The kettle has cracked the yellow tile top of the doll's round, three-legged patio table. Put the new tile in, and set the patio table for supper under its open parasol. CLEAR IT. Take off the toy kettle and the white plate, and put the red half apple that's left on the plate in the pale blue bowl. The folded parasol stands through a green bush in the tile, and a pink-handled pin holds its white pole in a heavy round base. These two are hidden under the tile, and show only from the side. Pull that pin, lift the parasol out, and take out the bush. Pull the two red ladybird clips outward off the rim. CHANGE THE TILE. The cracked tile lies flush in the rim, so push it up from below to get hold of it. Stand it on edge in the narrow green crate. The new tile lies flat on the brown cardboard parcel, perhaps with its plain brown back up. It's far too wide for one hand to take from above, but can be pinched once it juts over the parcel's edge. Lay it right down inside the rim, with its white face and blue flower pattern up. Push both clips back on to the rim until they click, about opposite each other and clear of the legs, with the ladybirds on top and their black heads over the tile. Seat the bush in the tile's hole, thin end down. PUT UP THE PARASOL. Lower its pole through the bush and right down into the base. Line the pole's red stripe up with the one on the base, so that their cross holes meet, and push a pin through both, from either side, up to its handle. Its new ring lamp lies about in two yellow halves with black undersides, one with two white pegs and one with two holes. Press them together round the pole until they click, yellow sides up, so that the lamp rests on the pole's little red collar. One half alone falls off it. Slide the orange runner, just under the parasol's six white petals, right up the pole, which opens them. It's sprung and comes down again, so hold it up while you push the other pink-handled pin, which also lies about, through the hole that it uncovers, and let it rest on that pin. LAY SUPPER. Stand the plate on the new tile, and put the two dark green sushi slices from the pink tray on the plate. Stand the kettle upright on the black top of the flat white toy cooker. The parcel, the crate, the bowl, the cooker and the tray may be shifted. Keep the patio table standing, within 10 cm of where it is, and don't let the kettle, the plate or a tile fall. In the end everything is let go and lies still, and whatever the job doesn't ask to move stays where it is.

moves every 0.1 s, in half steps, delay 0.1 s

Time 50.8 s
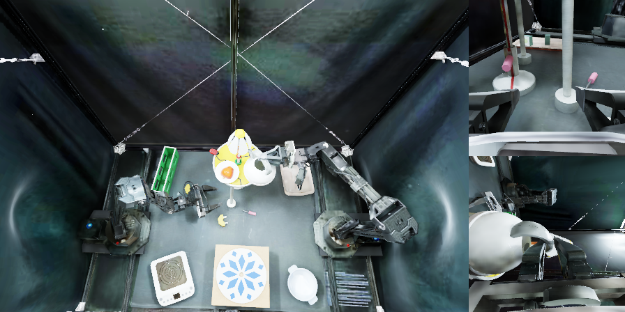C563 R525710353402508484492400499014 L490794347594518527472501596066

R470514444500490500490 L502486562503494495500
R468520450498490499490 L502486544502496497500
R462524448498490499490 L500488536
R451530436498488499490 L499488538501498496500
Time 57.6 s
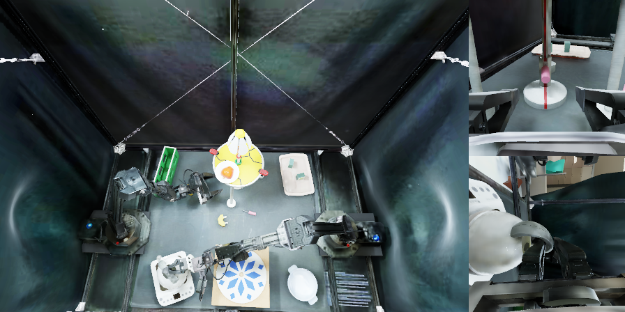C563 R438769265406509468491400497014 L490792362594515532468500595066

R503474492 L502494501
R503474492
R503474492
R503474492
R503474492
R502476494
R502478494 L500496500
R499482497
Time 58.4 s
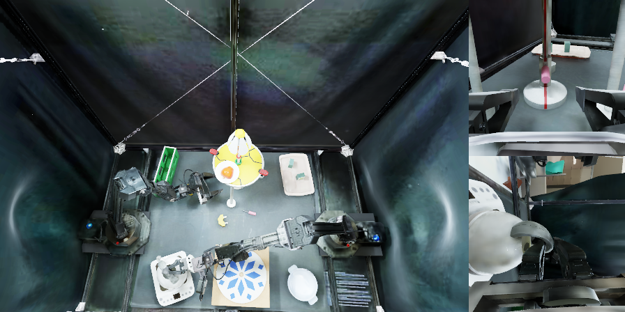C563 R438768264406509468492400497014 L490792362594515532468500595066

R501480496
R501478498
R499478497 L503498499500498500468
R498478496 L504502498499498502468
R496484495 L509504497499498502481
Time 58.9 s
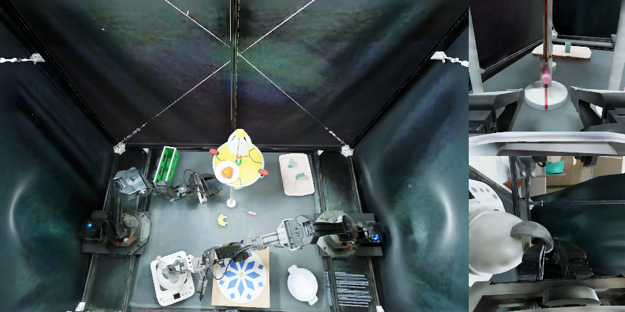C563 R438768264406509468492400497014 L490792362593515533467500594045

R496492495500500500490 L513502494
R496504495 L516504494
R495502497 L517506497502498501500
R494502498 L518508498
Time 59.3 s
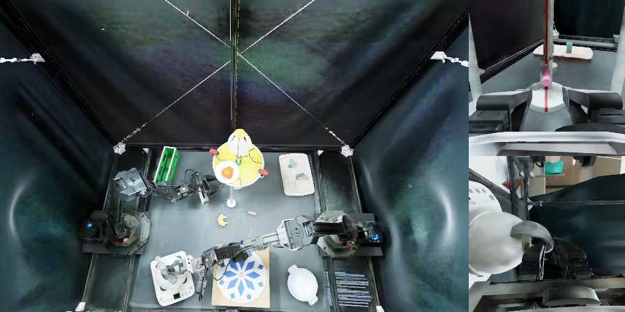C563 R437767264406508468493400497014 L492792363593514534466501594034

R494506498 L518512495
R495506497 L518516495499500504500
R498506499 L517514499
R499508497 L517514497
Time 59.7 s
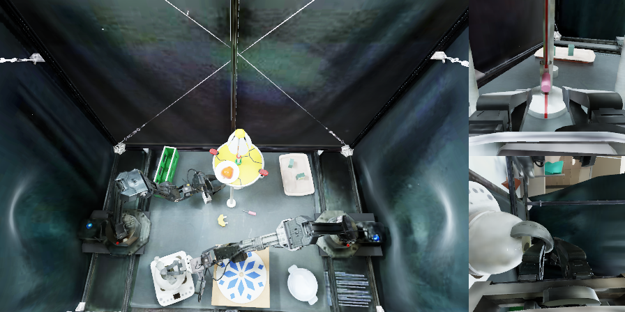C563 R436766263406508468493400497014 L494791363592514535464500593034

R498506499 L516516498501500503500
R498504499 L517516499
R498506499 L516516498
R498504499 L517516497
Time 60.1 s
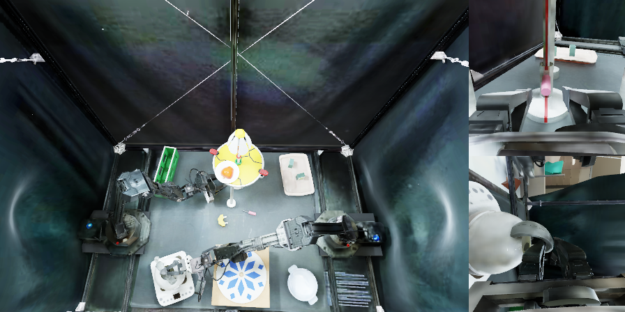C563 R436767263406508468493400497014 L497792364592514536463500593034

R498506499 L516516498
R498506499 L517514497499502502500
R499506497 L517514499
R499508497 L517514499
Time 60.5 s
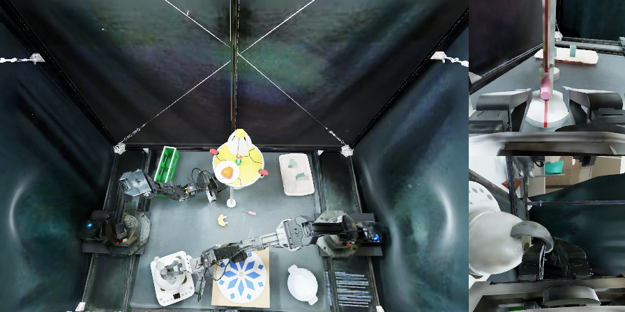C563 R436767263406508468493400497014 L499792365592514536463500593034

R500506500 L516516498
R499508497 L512514496
R498510499 L512516496
R499516497 L511514495
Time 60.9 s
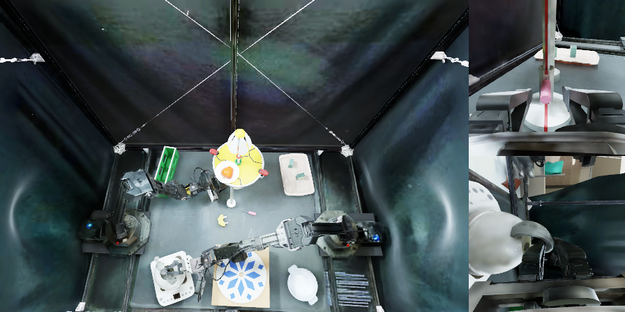C563 R436767263406508468493400497014 L501792366592514536463500593034

R501520498 L507512493
R502522501501500498490 L506512492
R503524499 L504512493
R503528499 L503514492
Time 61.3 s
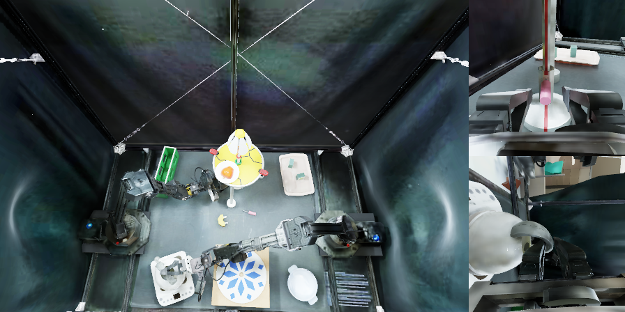C563 R436768263406508467493400497014 L502792366592514536463500593034

R503530502 L504512493
R503528499 L503512495
R503526502 L504512493
R503530499 L503512495
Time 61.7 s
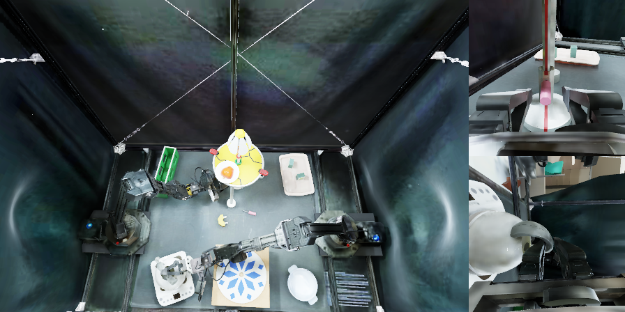C563 R436770263406507467493400497014 L502792366592514536463500593034

R503532499 L503512492
R502532501 L502508494
R503526499 L501508496
R500500500500500500490 L500500500500500500500
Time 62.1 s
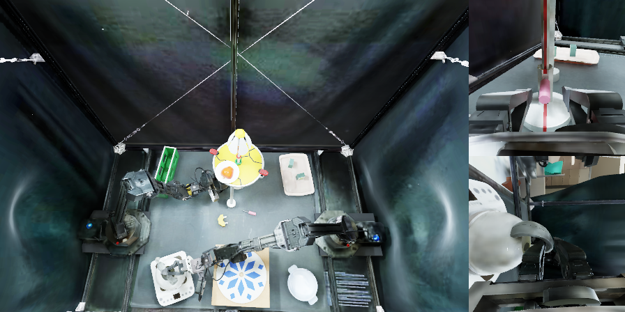C563 R436771263406507467494400498014 L502793366592514536464500593034

R500500500 L500500500
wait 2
R500496500501500498523 L501504498
R500484500500500500523 L500506500
R500476500502500501517 L501510496501500503500
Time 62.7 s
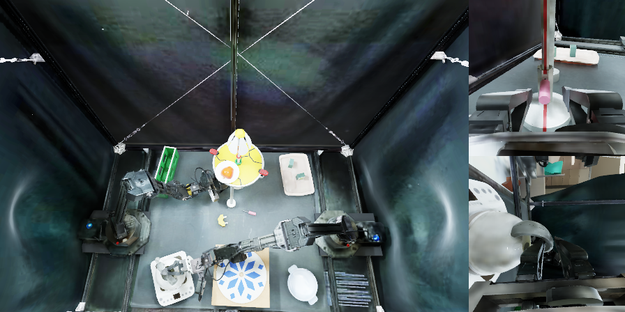C563 R436772263406507467493400498026 L502793366592514536464500593034

R501462498 L503514492
R504470501502500501500 L504514491499502504500
R507476500 L504514493
R512484503 L503510495
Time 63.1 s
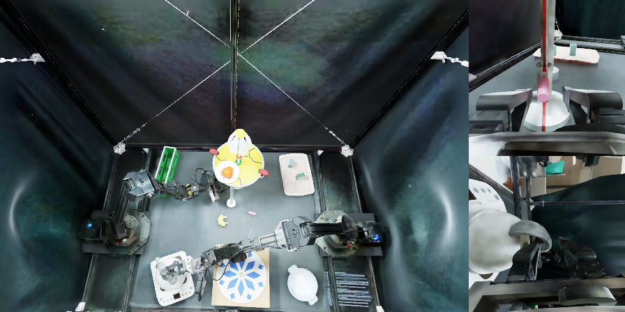C563 R436770263406508468493400497036 L502794365592515536463501593034

R519490503 L502510497
R527484513 L502506497
R532482521502502501500 L502506497
R533470519 L501506496
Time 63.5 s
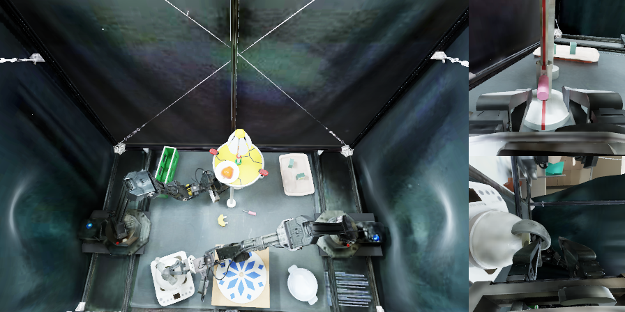C563 R440770264406508467492400497036 L502794365592515536463501593034

R529464522 L501506496
R525444517 L501504498
R519432515500502500500 L501504496
R513410516 L501506496
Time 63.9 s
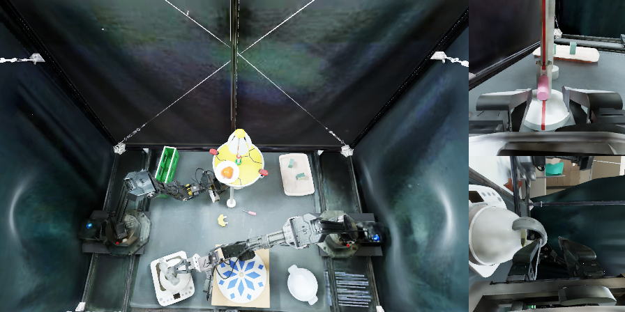C563 R444765265406509467492400497036 L502794365592515536463501593034

R509410516501502503500 L501506496
R505430518 L499504497
R506434521497504501500 L499506497
R507430529494506498500 L501506496
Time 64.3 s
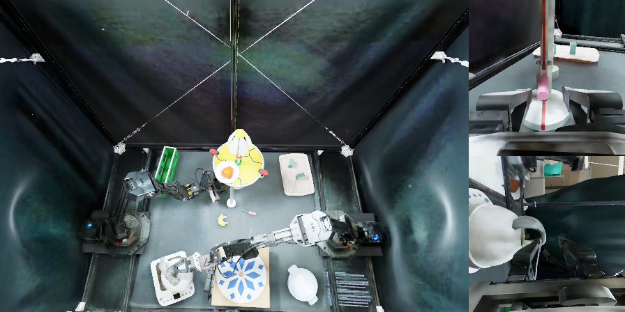C563 R446754265406509467491400497036 L502794365592515536463501593034

R511436545487512491500 L501504498
R513458559481516485500 L502504497
R516474570476520479500 L501504498
R519484573472522477500
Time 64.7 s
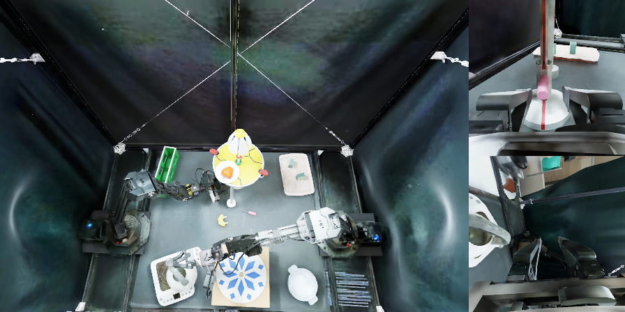C563 R448745270405512472485402509036 L502795365592515536464501593034

R520486575471524478500 L501504496
R523490578471526478500
R526492577471528478500 L501506496
R527494575471528478500 L501504496
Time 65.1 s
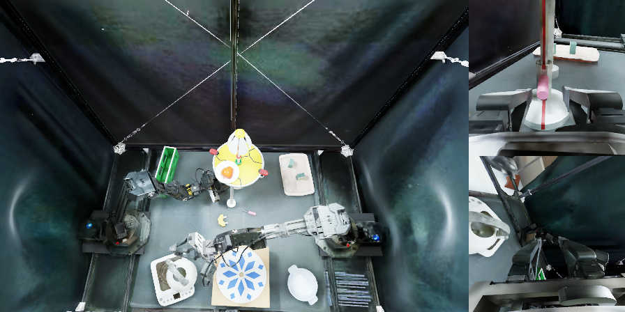C563 R451742281404521482475408530036 L502795365592515536464501593034

R529492572469530482500
R528492574469530482500
R531496573469532482500
R532498574469532485500
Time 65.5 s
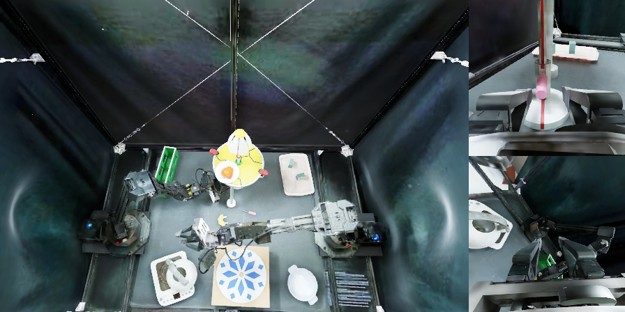C563 R455740292405529493472419552036 L503795365592515536464500593034

R535498574471532486500
R535500574474532485500
R535500574473534487500
R537500570473534487500
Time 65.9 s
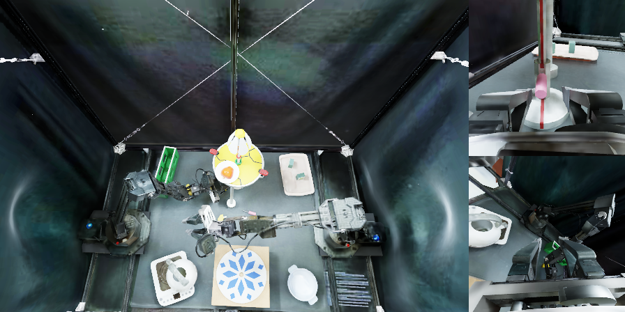C563 R460738302407536505478434572036 L503795365592515536464500593034

R538502569473536487500
R540502570472536488500
R541502568475536491500
R543500569477538492500
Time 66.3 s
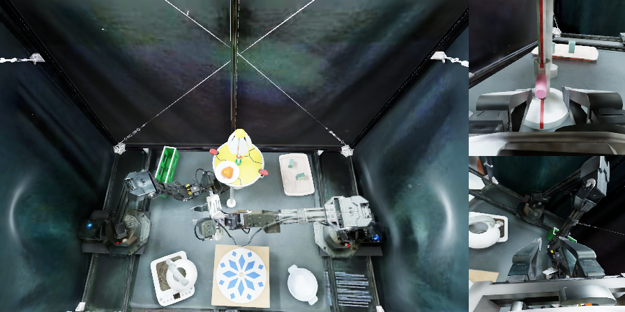C563 R466737312412544516491450586036 L503795365592515536464500593034

R541496568476538493500
R541494568477538494500
R543494569479540496500
R542494566481540497500
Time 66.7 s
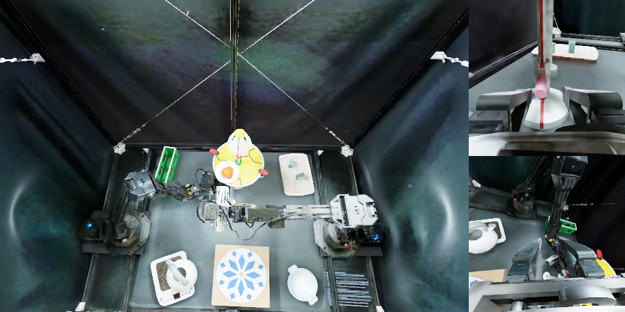C563 R473737322418550528511466593036 L503795365592515536464500593034

R544492568479540498500
R542492566481540499500
R546492569483542501500
R546494564484542499500
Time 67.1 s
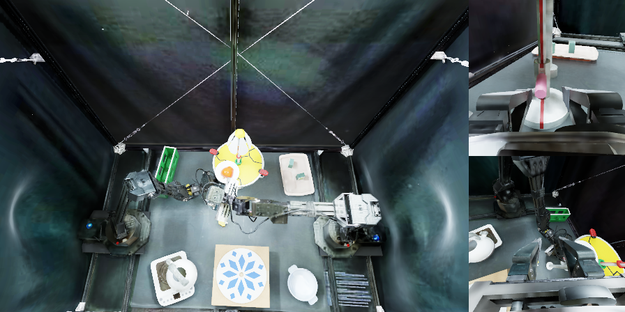C563 R481736331427556539533480592036 L503795365592515536464500593034

R547494563486542500500
R547494563484542502500
R532494545493528500500
R530498542496526499500
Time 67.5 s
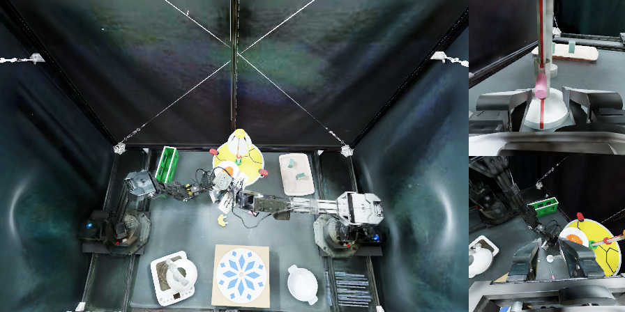C563 R488736339437560549555490583036 L503795365592515536464500593034

R531496540494526501500
R530498542493526500500
R521496533497518501500
R519498529497516501500
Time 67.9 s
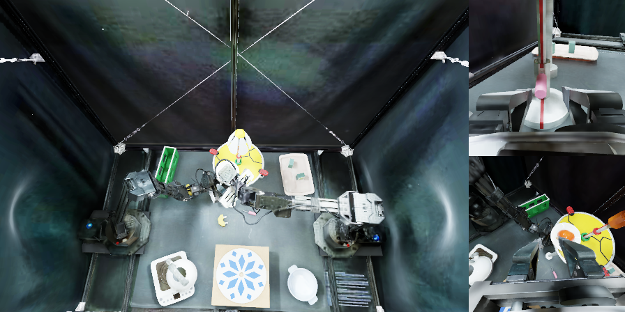C563 R493735343443563554566496575036 L503795365592515536464500593034

R518498527498516499500
R519498529498516499500
R516498530500514500500
R516500527500512500500
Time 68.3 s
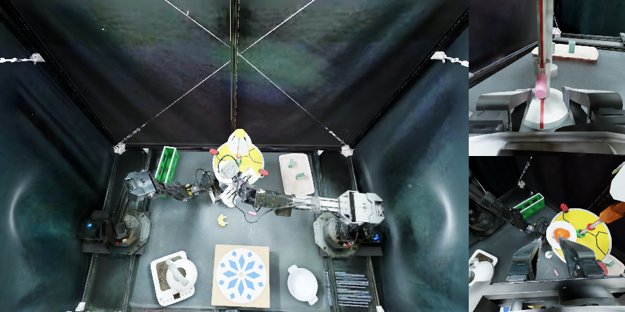C563 R495735346447564556572499569036 L503795365592515536464500593034

R517498525500512500500
R517500525501514498500
R514500522502510497500
R508500520502506497500
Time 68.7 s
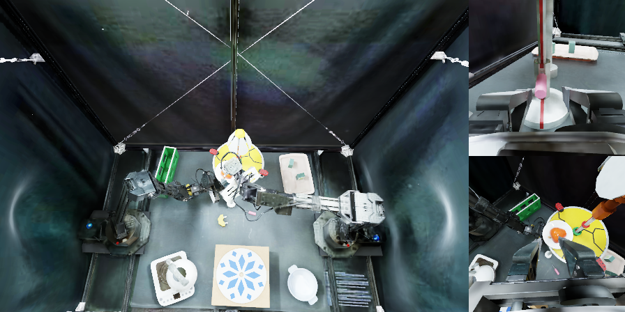C563 R497735348450565558576501564036 L503795365592515536464500593034

R503500517
R503500517
R504502515
R503502514
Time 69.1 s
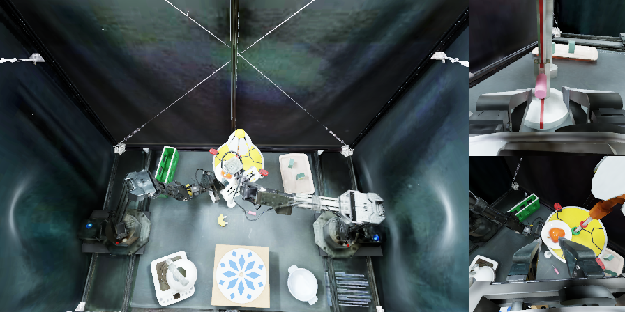C563 R498735348451565558577501564036 L503795365592515536464500593034

R503504514
R503504514
R503504514
R504504515
R504502515
R503502514
R502502511
R502504511
R501502510
R501504510
R502504511
R501504510
R502504511
R501502510
R501504510
R502504508
R500504507
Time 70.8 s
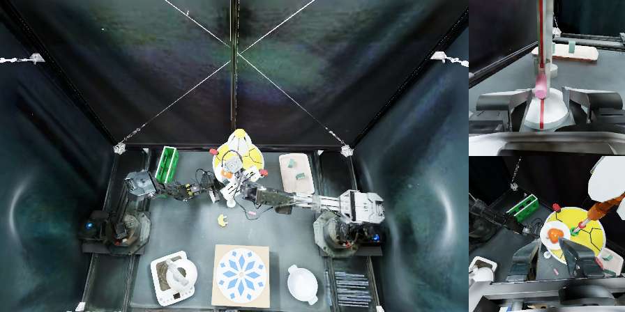C563 R498735349451565559578501563036 L503795365592515536464500593034

R500502507
R500504507
R501504506501500498532 L500500500500500500465
R499504504501500498532 L501500503500500500465
R499504504501500498518 L502498501500500500480
R499504504 L501502498499500502488
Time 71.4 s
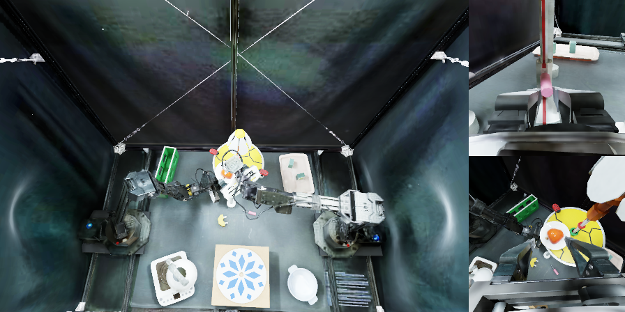C563 R498735349452565559578501563065 L502795365592515536464500593012

R499502504 L501500498500500500488
R501504506 L500500500500500500488
R499504504
R498516506504502498500
R497528508505504496500
R498552518509510497500
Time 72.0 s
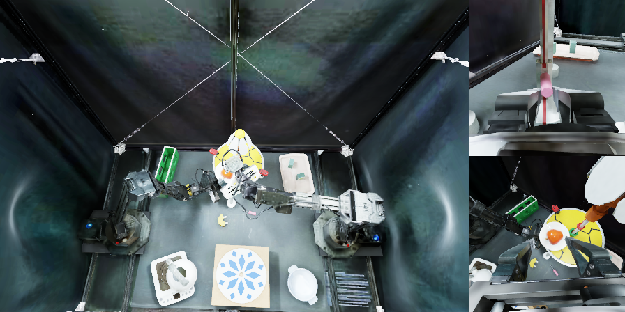C563 R498734350452564560578501562067 L502795365592515536464500593012

R499572523511516498500
R497574527513516499500
R497570527514516500500
R498558525513512499500 L497498498
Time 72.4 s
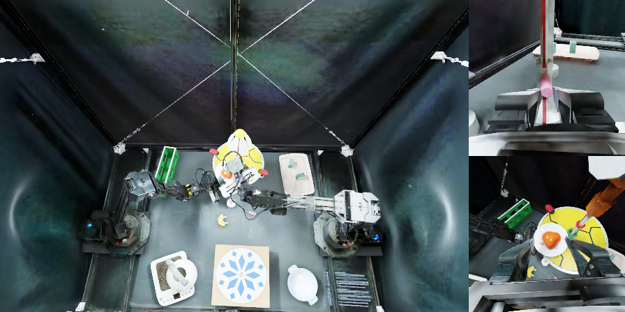C563 R498743355457559569585500553067 L502795365592515536464500593012

R499552523508508498500 L491496499
R499540516 L481494497
R499532512 L474492495
R501524510 L470492495
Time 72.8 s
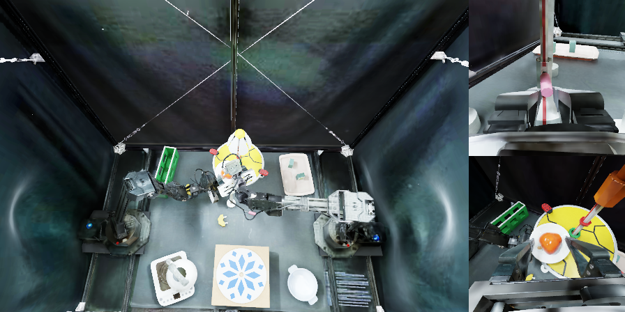C563 R497748358459555573587499549067 L501795365592516536464500593012

R501520506 L467492492
R502518504 L465494491
R503516502 L466494490
R504516505 L466496475500498500490
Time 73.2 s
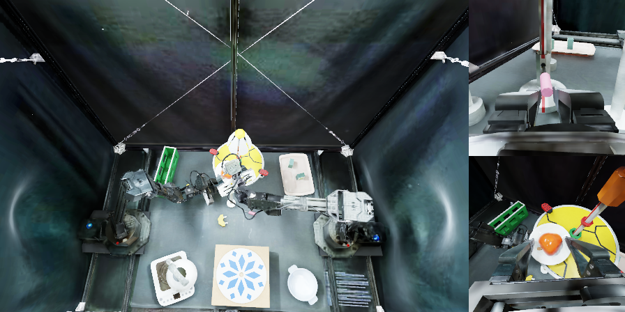C563 R497749359459555573587499549067 L495796362592517535464500593012

R504514505 L465500462
R503516502 L467502442498498503490
R503514502 L467506427497500505490
R503514502 L467508430
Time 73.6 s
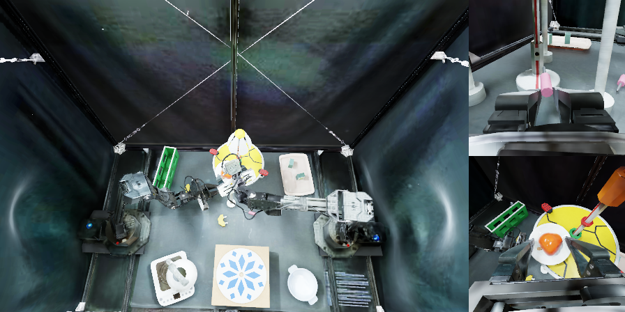C563 R497749359459555573587499549067 L489797355591519536463501593012

R503514502 L464510435497500505490
R503514502 L462512438498500506490
R503514502 L463514444498498506490
R503512502 L474508456499498504490
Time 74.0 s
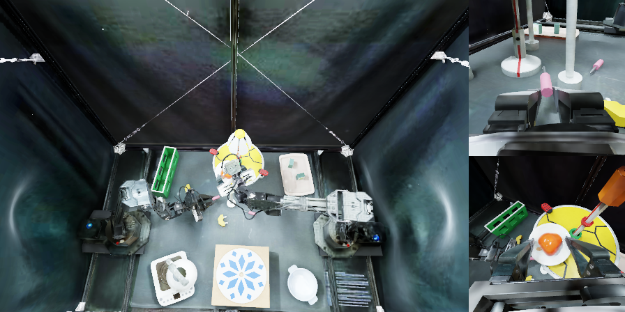C563 R497749359460555573587498549067 L483800343591523535464501593012

R502512501 L476512467499500504490
R503512502 L477516477499500504490
R503512502 L478518483
R502510501 L479522484498500506490
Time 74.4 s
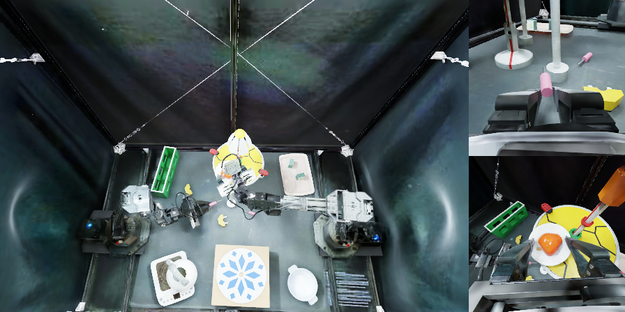C563 R497749359460554574587498549067 L480801337590524535464500593012

R503512502 L484518484
R502512501 L483518489
R503512502 L489520491
R503512502 L492522494
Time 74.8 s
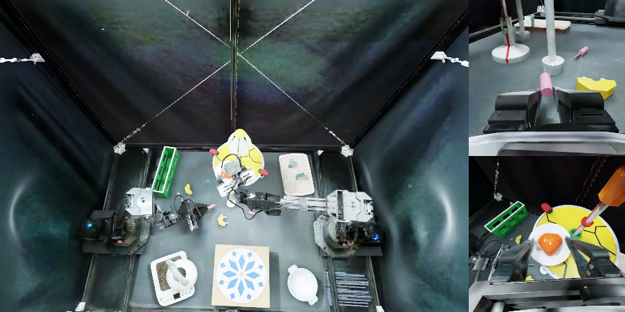C563 R497749359460554574587498549067 L478803334590525534465499594012

R503512502 L494520498
R502512501 L494516498
R503512502 L497512498
R502510501 L496510499
